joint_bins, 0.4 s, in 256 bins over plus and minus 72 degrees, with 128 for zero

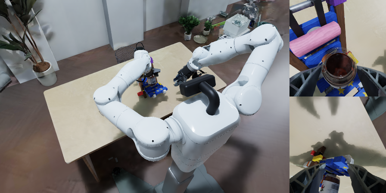R joints 47 -40 -75 -110 -87 -17 -20, 414 -181 162, 23 44 -87, -81 58 8, 36. L joints 11 -69 -5 -77 -126 50 39, 524 -66 161, 27 -39 -88, -50 -84 21, 55. Camera -277 364 1099, 56 -27 -78, -43 -90 0

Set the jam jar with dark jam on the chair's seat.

128 128 128 128 128 128 128 117 122 126 138 132 127 125 121 44
